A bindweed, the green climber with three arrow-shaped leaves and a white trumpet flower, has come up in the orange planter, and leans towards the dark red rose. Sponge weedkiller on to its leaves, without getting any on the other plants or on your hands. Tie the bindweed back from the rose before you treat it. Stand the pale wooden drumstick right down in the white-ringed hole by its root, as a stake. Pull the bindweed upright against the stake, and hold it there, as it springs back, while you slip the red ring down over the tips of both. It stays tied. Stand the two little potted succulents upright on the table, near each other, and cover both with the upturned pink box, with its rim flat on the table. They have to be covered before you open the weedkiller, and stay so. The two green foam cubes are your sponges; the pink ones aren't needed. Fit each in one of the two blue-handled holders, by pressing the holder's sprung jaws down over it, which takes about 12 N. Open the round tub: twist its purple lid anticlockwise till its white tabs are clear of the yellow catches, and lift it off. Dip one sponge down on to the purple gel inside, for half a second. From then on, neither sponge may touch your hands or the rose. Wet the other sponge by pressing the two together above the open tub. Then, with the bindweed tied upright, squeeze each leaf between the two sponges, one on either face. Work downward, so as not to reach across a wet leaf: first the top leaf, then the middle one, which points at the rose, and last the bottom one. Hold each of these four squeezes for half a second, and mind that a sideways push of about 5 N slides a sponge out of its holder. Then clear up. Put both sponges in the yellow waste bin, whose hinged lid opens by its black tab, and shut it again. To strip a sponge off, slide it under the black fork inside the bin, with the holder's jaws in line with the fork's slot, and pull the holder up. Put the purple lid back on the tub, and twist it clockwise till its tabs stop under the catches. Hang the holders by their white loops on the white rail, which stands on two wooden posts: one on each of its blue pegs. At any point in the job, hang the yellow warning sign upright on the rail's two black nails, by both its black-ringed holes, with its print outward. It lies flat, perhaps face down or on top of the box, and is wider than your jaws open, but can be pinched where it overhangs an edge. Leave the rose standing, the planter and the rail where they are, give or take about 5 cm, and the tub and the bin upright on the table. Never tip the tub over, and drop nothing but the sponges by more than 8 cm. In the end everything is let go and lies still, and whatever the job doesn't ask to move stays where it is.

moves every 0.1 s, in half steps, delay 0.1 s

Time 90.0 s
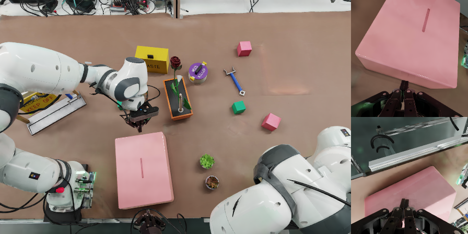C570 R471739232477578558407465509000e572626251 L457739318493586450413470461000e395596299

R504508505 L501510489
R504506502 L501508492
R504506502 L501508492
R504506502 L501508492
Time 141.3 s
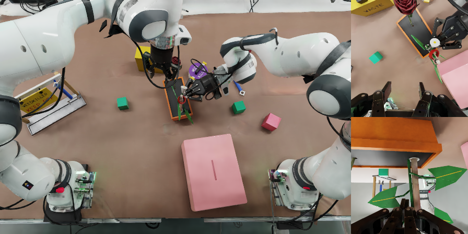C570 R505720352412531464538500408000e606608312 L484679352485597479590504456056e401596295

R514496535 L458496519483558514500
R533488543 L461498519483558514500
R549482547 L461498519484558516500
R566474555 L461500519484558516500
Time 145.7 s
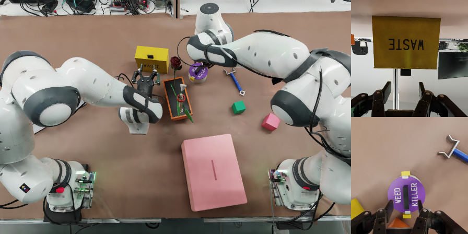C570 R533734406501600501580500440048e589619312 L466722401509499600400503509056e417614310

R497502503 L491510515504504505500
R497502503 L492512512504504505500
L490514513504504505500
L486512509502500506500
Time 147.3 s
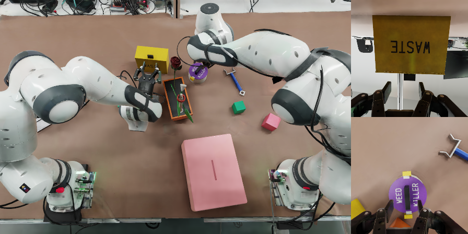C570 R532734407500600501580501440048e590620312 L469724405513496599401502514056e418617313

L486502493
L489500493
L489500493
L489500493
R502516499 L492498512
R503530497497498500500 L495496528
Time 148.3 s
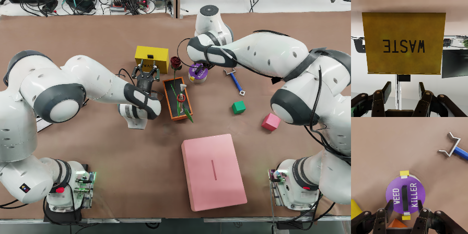C570 R533737405501600499580499440048e589620313 L466723408512495599401501512056e418617313

R496542508501496502500 L512502537
R496538508 L512506534
R495534507 L511508532
R496534508 L512508534
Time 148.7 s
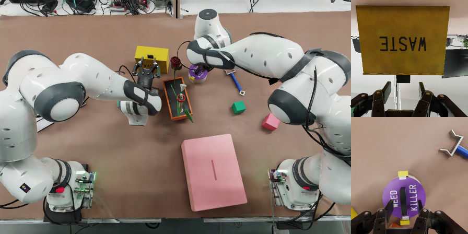C570 R533740405502600499580498440048e588622314 L467722412511495599401501511056e417617314

R496532508 L512508534
R496528508 L512508527
R496524508 L511508522
R494520508 L511508517
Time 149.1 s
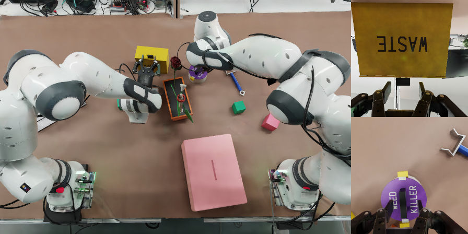C570 R533743405502600500580498440048e588623314 L467722414511495599401501511056e417618315

R494518508 L510508515
R495516507 L511506514
R495514507 L510506515
R495510507 L510506515
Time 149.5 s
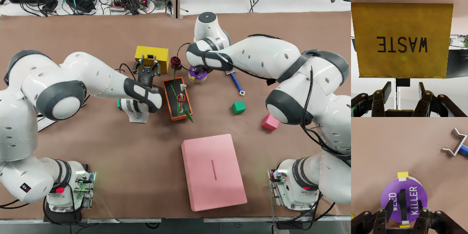C570 R533744405502600500580498440048e588623314 L467723414511495599401501511056e417618315

R494510505 L510506515
R494510505 L509506514
R494510505 L509506514
R494510505 L507506512
R494510505 L508506509
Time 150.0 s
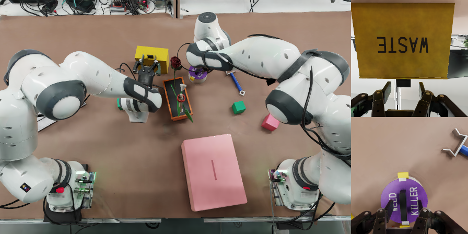C570 R533744406502600500581499441048e587624314 L467723415511496599401501511056e417618315

R495508504 L508506509
R494504502 L506504508
R494502502 L506504508
R493500501 L506504508
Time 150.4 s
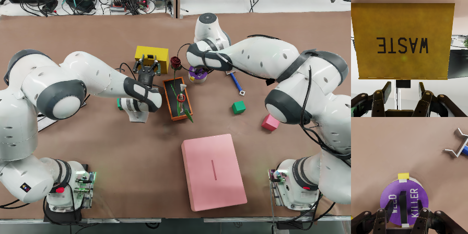C570 R533745406501600500581499442048e587624315 L467723415511496599401501511056e417618316

R494498502 L506504508
R494498502 L506504508
R494498502 L506504508
R494498502 L504502505
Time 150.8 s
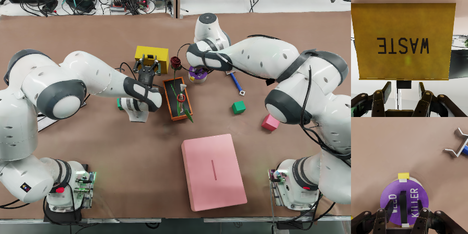C570 R533745406501600500581499442048e587624315 L468723416512496599401500512056e417618316

R494498502 L504502502
R496500501
hold
hold
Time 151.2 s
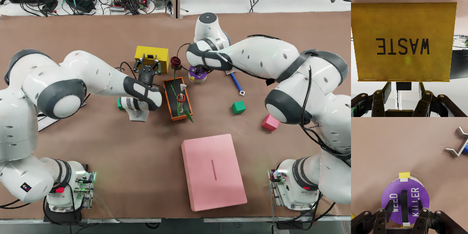C570 R532745406500600500581500441048e587624315 L468723416512496599401500512056e417619316

hold
R498502501500500500460 L502500499500502500460
R498500501500500500460 L502500499500502500460
R500500503500500500460 L499500498500500500460
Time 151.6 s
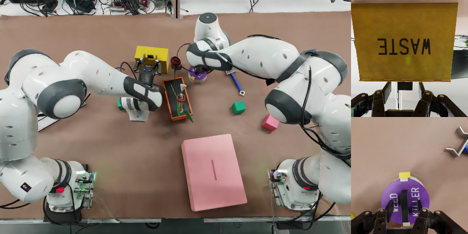C570 R532745406500600500581500441039e587624315 L468723416513496599401500513049e417619316

R501500502500500500468 L497500500500500500460
R501500502500500500482 L497500500500500500470
R500500500500500500488 L497500500500500500470
R500500500500500500488 L497500500500500500470
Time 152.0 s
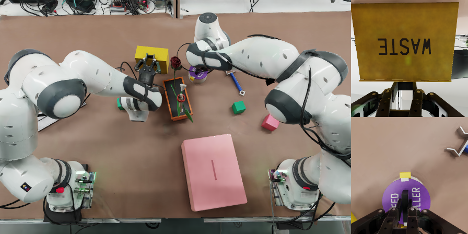C570 R532745406500600500581500442013e587624315 L468723416513496599401500513030e417619316

R500500500500500500488
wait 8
R500500500500496500490
R500500500500492500490
R500500500500474500490
R500500500500458500490
R500500500500444500490
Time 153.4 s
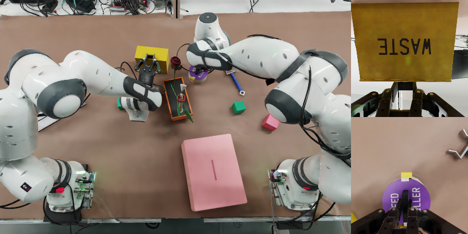C570 R532745406500600500585500447012e587624315 L468723416513496599401500513030e417619316

R503500500502438499490
R504500499502436499490
R506500498502434496490
R507500496502434496490
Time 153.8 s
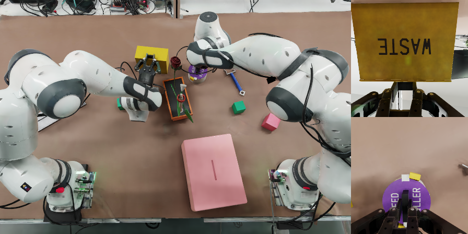C570 R531745407498600499597502475012e589624317 L468723416513496599401500513030e417619316

R509500495502434496490
R511500494502434496490
R512500493502434496490
R512500490502452496490
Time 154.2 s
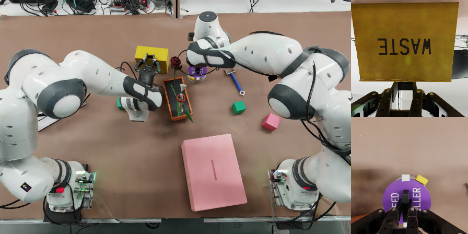C570 R531745407498600499600502508012e590625318 L468723416513496599401500513030e417619316

R512500490502470496490
R512500490503486495490
R514500491503492495490
R514500491503494495490
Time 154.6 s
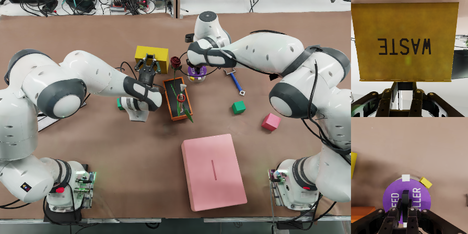C570 R531745407498600499598503522012e591624319 L468723416513496599401500513030e417619316

R514500491503494495490
R515500490501496494490
R515500490501496494490
R515500490501496494490
R515500490501496494490
R515500490501496494490
R515500490502496496490
R515502490
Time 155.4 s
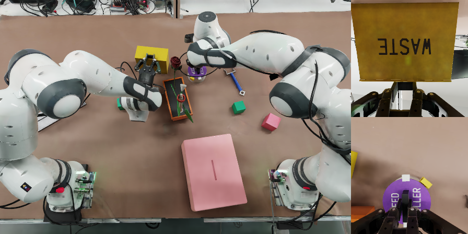C570 R531745407498600500597502524012e591624319 L468723416513496599401500513030e417619316

R512502490
R512502490
R512502490
R512502490
R512502490 L498494501493500501490
R511502491 L498486504486500501490
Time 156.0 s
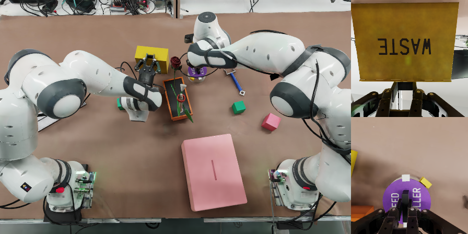C570 R531745407499600500597501525012e591624319 L468723416513496599401500513030e417618316

R509502492 L498486504483500501490
R509502492 L498480507476500502490
R509502492 L498476507471500503490
R509502492 L498478501476500502490
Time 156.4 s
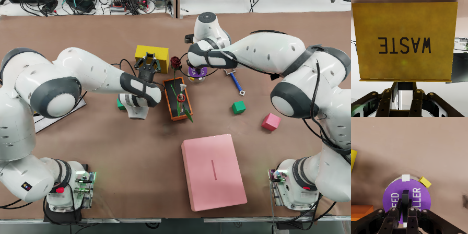C570 R531745407499600500597501525012e591624319 L469722418513503599401500513030e414616315

R509502492 L498476501471498503490
R509502492 L498474501468498503490
R508502494 L499478498474496503490
R508502494 L498476501471496503490
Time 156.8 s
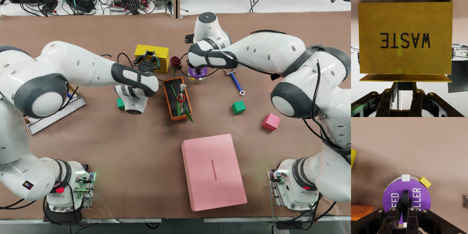C570 R532745407499600500597501525012e591623319 L469720419515517598401500515030e409610313

R506502495 L500476503467496504490
R506502495 L500478503474494503490
R506502495 L499478506471496503490
R506502495 L499476508470496504490
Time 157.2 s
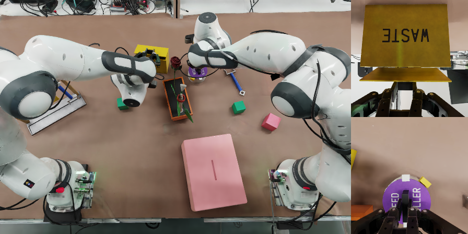C570 R532745407499600500597501525012e592623319 L469718420514531594401500515030e404606311

R506502495 L501480507476496502490
R506502495 L500478510471496503490
R506502495 L500478513470496504490
R505502496 L500480510476494502490
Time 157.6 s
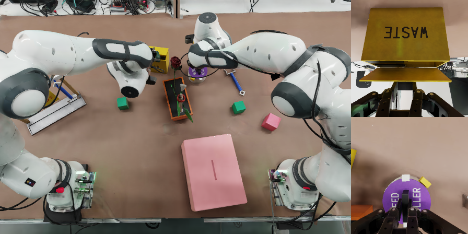C570 R532745407499600500597501525012e592623318 L469717421513544589401500515030e401605310

R505502496 L501480514473496502490
R503502497 L501480517471496503490
R503502497 L501480520466496502490
R503502497 L501480523464496504490
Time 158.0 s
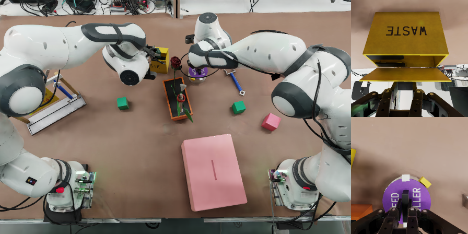C570 R532745406499600500597501525012e592623318 L469715423511558581401500514030e399604311

R503502497 L503480526463498502490
R503502497 L503482526463498502490
R503502497 L504484527463498502490
R503502497 L506484529463498502490
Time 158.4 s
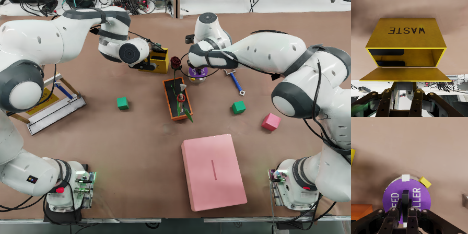C570 R532745406499600500597501525012e592623318 L469714426509573567401500514030e397605313

R503502497 L506486529463498502490
R503502497 L507488531461496503490
R503502497 L507488531461496503490
R503502497 L508490532461494503490
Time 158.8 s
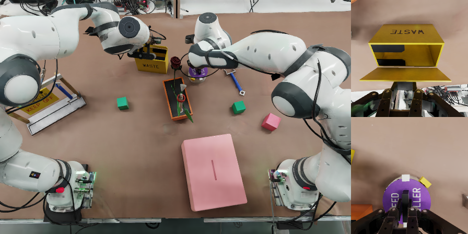C570 R532745406499600500597501525012e592623318 L469713429508585552401500515030e394607317

R503502497 L508492525473496502490
R503502497 L509492524473496502490
R503502497 L511494522473496502490
R503502497 L511494520473496502490
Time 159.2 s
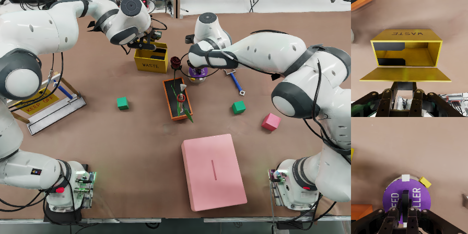C570 R532745406499600500597501525012e592623318 L469713432506592539401500514030e393611322

R503502497 L512494521471496503490
R503502497 L512496521470498501490
R503502497 L512496521470498501490
R503502497 L513496515479498499490
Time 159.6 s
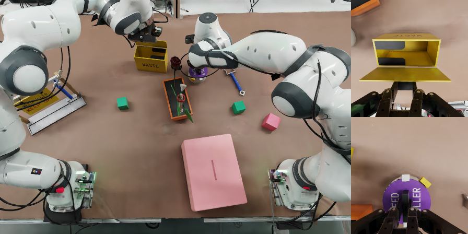C570 R532745406499600500597501525012e592623318 L469713434503596526401500513030e394616327

R503502497 L513496510486498499490
R503502497 L515496503493500498490
R503502497 L516494497
R503502497 L516494494
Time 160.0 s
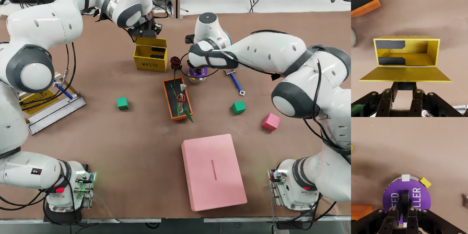C570 R532745406499600500597501525012e592623318 L468713436502598521401500513030e395620330

R503502497 L516494494
R503502497 L516494494
R503502497 L516494494
R503480497 L516494494496500498522
R503458497 L516494494496500498522
R508428491 L516494494496500498522
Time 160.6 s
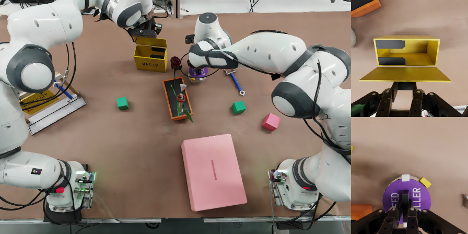C570 R532745406499600500597500525012e592623318 L468713437502598520401500513033e395621330

R511400485 L515496493496498498516
R507408486 L515504487
R523422468 L516506482
R540444448500506500490 L517506480
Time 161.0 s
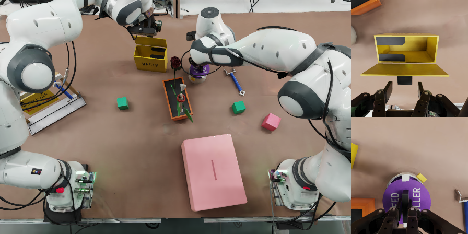C570 R534736405500600500597500526012e595618316 L468711438503598521401500513052e395621330

R555460434 L517504480
R558476426502506499490 L515488477
R558486426504506502490 L515472474
R557494424504506502490 L514458473
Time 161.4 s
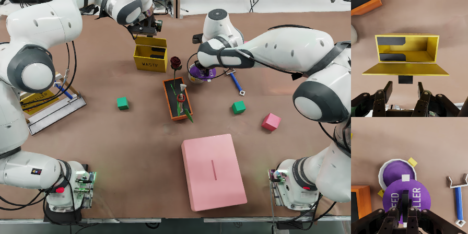C570 R542734396501600498597499526012e599610311 L469710438503598521401500512052e395621330

R539490447504506502490 L513462471
R539496453504506502490 L498456460496500501486
R537502457507506502490 L485452447496500501486
R541512453507506502490 L472446438496500501487
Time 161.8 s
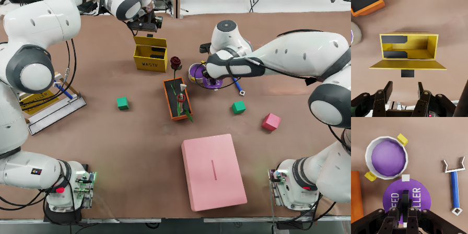C570 R550737386502600497597499526012e604604306 L470704438504598521401501513046e395619329

R530504465505506503490 L473460439
R526516468505506503490 L457460426494498502500
R521522475505506503490 L449464420494498502500
R519530479505506503490 L446464415494498502500
